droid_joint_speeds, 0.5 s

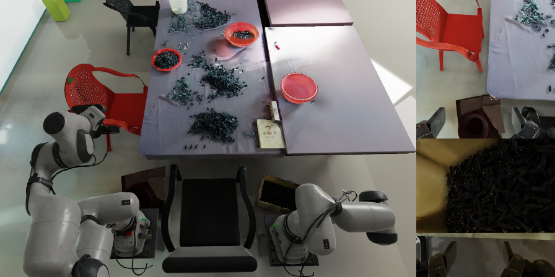R joints -89 94 9 -108 82 155 -148, 160 -508 112, 52 43 -74, -22 -76 -61, 66. L joints 9 -63 4 -164 -3 127 10, 339 472 864, 44 1 -90, 8 -100 3, 89. Camera -169 -19 1756, 48 3 -88, 4 -100 -1

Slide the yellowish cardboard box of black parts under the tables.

[0.00, -0.01, 0.06, 0.00, 0.02, 0.03, -0.01, 0.26, 0.00, 0.00, 0.00, 0.00, 0.00, 0.00, 0.00, 0.01]
